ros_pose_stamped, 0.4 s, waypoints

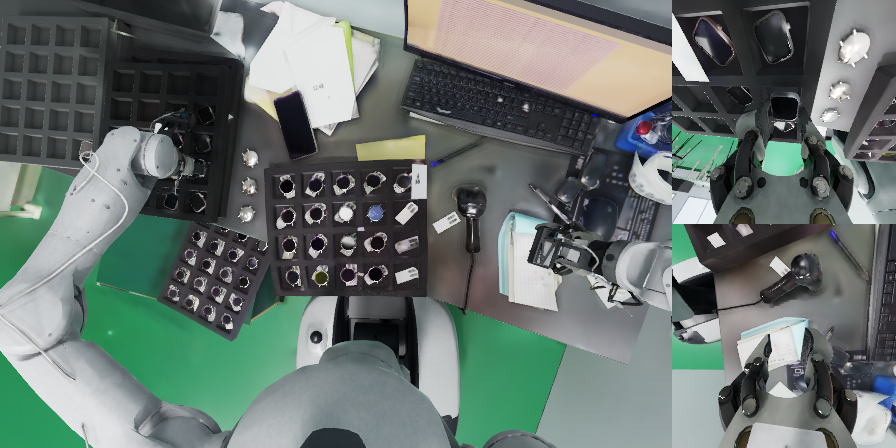R 304 -356 146, 18 55 -82, 95 -31 0, 42. L 475 414 97, 1 11 -99, -15 -98 -11, 34. Camera 346 -75 991, -1 15 -99, -1 -99 -15
right_pose: {position: {x: 0.3040, y: -0.3558, z: 0.1462}, orientation: {x: -0.771, y: -0.562, z: -0.244, w: 0.177}}
right_gripper: {position: 0.0415}
left_pose: {position: {x: 0.4752, y: 0.4138, z: 0.0968}, orientation: {x: -0.996, y: 0.075, z: 0.001, w: 0.056}}
left_gripper: {position: 0.0340}

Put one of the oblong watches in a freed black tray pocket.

right_pose: {position: {x: 0.3044, y: -0.3561, z: 0.1465}, orientation: {x: -0.770, y: -0.562, z: -0.244, w: 0.176}}
right_gripper: {position: 0.0417}
left_pose: {position: {x: 0.5061, y: 0.2593, z: 0.0933}, orientation: {x: -0.958, y: 0.281, z: -0.008, w: 0.054}}
left_gripper: {position: 0.0288}
